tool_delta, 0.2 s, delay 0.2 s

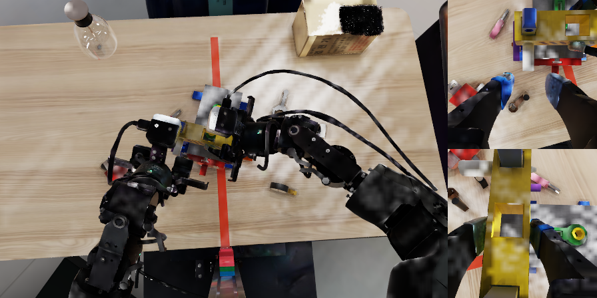R -24 621 163, -74 65 17, 23 1 97, 34. L -92 575 118, 12 84 53, 96 3 -26, 32. Camera 750, 1 98 22, 100 -1 0

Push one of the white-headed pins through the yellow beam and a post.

R500500500500500500466 L471492471513520526508
